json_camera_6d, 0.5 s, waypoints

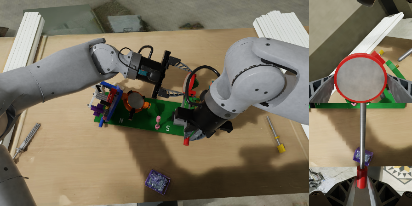R 92 94 504, -29 61 73, 95 26 16, 14. L 100 -61 567, 96 25 15, -28 93 23, 65. Camera 757, 0 -46 -89
{"right": {"position": [0.092, 0.094, 0.504], "rotation": [0.091, -0.746, 0.660, 0.951, 0.261, 0.164], "gripper": 0.014}, "left": {"position": [0.100, -0.061, 0.567], "rotation": [0.085, 0.268, -0.960, -0.280, 0.931, 0.235], "gripper": 0.065}}

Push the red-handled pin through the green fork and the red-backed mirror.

{"right": {"position": [0.092, 0.094, 0.503], "rotation": [0.091, -0.745, 0.661, 0.952, 0.261, 0.163], "gripper": 0.000}, "left": {"position": [0.100, -0.059, 0.572], "rotation": [0.085, 0.266, -0.960, -0.280, 0.931, 0.233], "gripper": 0.025}}
